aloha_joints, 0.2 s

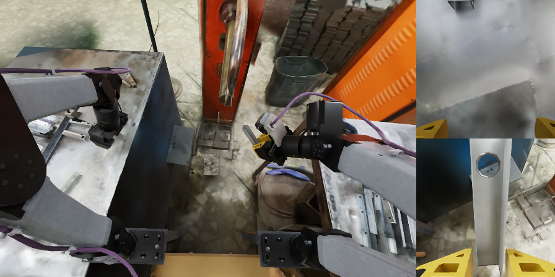R joints -2 77 33 -19 -39 -49, 272 -133 66, 37 62 -69, 85 -53 -3, 19. L joints 9 105 64 -45 -23 -67, 313 341 31, 0 40 -92, 97 -22 -9, 55. Camera 48 7 539, 45 2 -89, 2 -100 -1
[0.150, 1.830, 1.113, -0.787, -0.408, -1.169, 0.59, -0.029, 1.347, 0.576, -0.337, -0.682, -0.862, 0.20]

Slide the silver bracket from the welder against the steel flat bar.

[0.138, 1.774, 1.171, -0.865, -0.261, -1.178, 0.60, 0.104, 1.351, 0.477, 0.014, -0.748, -0.713, 0.13]
